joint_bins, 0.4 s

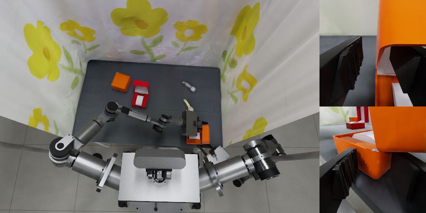R joints -92 63 -4 -81 72 -84 -42, 135 -263 22, 75 64 -14, 65 -76 0, 43. L joints 12 104 4 -65 -31 15 -44, 230 -267 99, -2 -84 -54, -100 3 0, 33. Camera -27 -3 1301, 30 1 -95, 3 -100 0

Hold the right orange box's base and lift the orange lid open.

128 128 128 128 128 128 128 147 126 130 130 131 125 126 128 112
